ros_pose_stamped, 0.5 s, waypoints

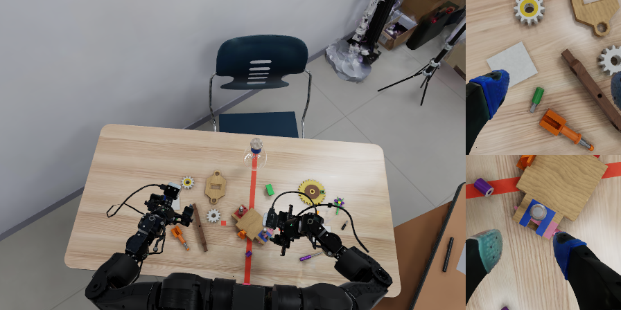R 249 -69 114, 7 49 -87, 99 -15 -1, 39. L 309 254 153, 61 -18 -77, -28 -96 1, 80. Camera -28 50 1249, 44 3 -90, 9 -100 1
right_pose: {position: {x: 0.2489, y: -0.0690, z: 0.1142}, orientation: {x: -0.735, y: -0.628, z: -0.192, w: 0.170}}
right_gripper: {position: 0.0392}
left_pose: {position: {x: 0.3090, y: 0.2540, z: 0.1533}, orientation: {x: 0.932, y: -0.131, z: 0.334, w: 0.050}}
left_gripper: {position: 0.0798}

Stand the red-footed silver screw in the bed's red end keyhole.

right_pose: {position: {x: 0.2634, y: -0.0480, z: 0.0601}, orientation: {x: -0.734, y: -0.627, z: -0.200, w: 0.167}}
right_gripper: {position: 0.0399}
left_gripper: {position: 0.0804}
